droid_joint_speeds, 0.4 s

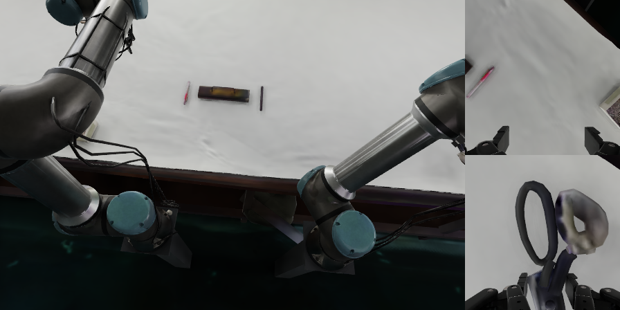R joints 28 -58 87 -119 -90 -94, 433 -827 74, -1 0 -100, -53 85 1, 48. L joints 94 -86 93 -97 -90 -38, 510 470 281, -1 0 -100, -67 74 1, 87. Camera -184 24 954, 47 2 -88, 9 -100 2

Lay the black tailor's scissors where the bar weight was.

[0.00, 0.00, 0.00, 0.00, 0.00, 0.00, 0.91, 0.00, 0.00, 0.00, 0.00, 0.00, 0.00, 0.00]
